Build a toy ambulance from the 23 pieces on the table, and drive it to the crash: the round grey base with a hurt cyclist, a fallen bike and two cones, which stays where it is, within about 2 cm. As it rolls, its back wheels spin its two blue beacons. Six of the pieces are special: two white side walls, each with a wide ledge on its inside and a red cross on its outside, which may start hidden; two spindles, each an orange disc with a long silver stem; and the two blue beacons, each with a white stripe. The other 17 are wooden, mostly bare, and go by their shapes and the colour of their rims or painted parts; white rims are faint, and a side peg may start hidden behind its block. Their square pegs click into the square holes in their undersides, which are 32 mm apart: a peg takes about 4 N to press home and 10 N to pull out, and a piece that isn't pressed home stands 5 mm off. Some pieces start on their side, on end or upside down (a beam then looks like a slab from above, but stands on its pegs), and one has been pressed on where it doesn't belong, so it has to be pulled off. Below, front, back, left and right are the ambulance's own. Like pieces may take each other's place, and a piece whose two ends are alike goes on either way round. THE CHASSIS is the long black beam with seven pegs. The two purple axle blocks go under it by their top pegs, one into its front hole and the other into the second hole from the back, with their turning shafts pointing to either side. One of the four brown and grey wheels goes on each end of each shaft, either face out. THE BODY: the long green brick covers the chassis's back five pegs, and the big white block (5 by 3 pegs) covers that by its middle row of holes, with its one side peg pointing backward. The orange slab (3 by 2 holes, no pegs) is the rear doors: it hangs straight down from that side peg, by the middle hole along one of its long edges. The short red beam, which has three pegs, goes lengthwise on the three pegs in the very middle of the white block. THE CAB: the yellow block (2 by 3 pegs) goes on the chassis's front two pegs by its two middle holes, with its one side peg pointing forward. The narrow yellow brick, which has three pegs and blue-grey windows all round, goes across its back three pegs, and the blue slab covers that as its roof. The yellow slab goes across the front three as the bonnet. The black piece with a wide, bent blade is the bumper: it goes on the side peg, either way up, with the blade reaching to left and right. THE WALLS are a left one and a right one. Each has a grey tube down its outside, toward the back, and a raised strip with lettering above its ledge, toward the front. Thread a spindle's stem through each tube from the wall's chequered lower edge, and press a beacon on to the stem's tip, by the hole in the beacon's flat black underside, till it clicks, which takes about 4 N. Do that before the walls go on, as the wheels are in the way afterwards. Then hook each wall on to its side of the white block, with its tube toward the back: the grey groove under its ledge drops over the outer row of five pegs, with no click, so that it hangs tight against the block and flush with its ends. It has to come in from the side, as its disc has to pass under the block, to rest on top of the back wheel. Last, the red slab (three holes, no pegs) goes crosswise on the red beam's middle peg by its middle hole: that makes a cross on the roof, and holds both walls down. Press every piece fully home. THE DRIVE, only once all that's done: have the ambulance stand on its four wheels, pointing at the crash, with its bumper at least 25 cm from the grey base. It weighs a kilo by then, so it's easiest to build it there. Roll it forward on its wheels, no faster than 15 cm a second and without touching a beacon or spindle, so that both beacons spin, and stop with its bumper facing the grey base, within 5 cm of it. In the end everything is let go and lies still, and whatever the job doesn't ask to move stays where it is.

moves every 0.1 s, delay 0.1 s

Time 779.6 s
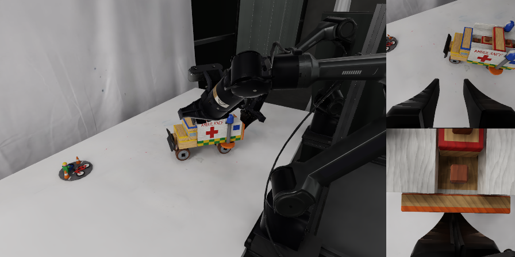C528 R546608445461591489472500596000 L508567387468569565589499545034

R472494492
R472494492
R472494491
R472494492
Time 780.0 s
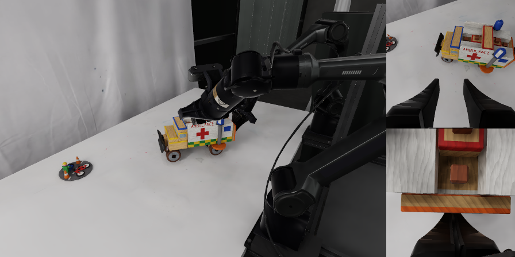C528 R538608442461592489472500596000 L508567387468569565589499545034

R472494492
R473494492
R473493492
R473493492
